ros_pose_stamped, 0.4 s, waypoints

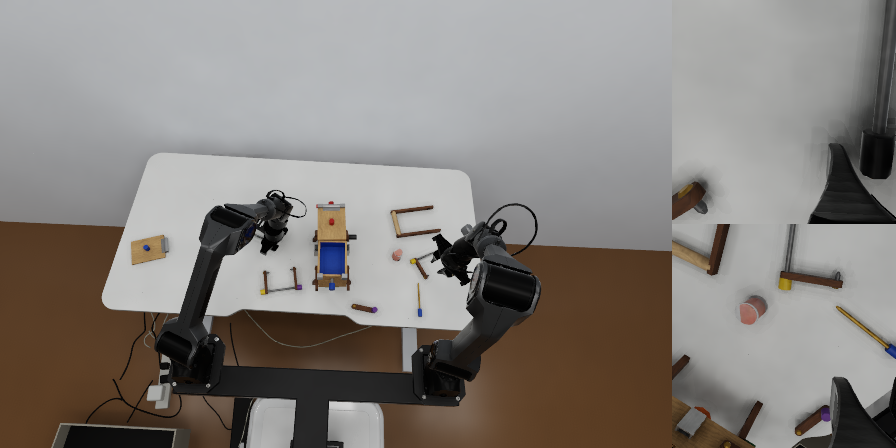R 273 -317 191, 15 20 -97, -81 -54 -24, 27. L 394 172 14, 4 8 -100, 92 -39 0, 37. Camera -146 -27 1200, 47 0 -89, 5 -100 2
right_pose: {position: {x: 0.2729, y: -0.3175, z: 0.1906}, orientation: {x: -0.877, y: 0.463, z: -0.022, w: 0.125}}
right_gripper: {position: 0.0266}
left_pose: {position: {x: 0.3945, y: 0.1716, z: 0.0141}, orientation: {x: -0.833, y: -0.552, z: -0.037, w: 0.022}}
left_gripper: {position: 0.0367}

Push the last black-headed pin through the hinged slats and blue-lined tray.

right_pose: {position: {x: 0.2729, y: -0.3174, z: 0.1906}, orientation: {x: -0.877, y: 0.463, z: -0.021, w: 0.125}}
right_gripper: {position: 0.0277}
left_pose: {position: {x: 0.3949, y: 0.1714, z: 0.0141}, orientation: {x: -0.833, y: -0.552, z: -0.034, w: 0.024}}
left_gripper: {position: 0.0000}
